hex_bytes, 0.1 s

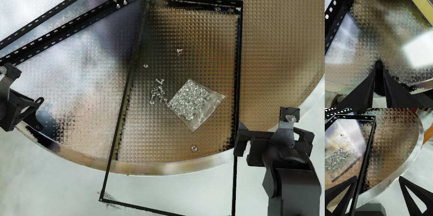R 197 556 174, 4 62 79, 100 2 -7, 99. L -355 574 252, 33 84 42, 79 -1 -61, 19. Camera 607, -5 92 38, 100 5 0

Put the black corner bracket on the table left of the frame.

8008008008008008000187E47EC817800800800FFF
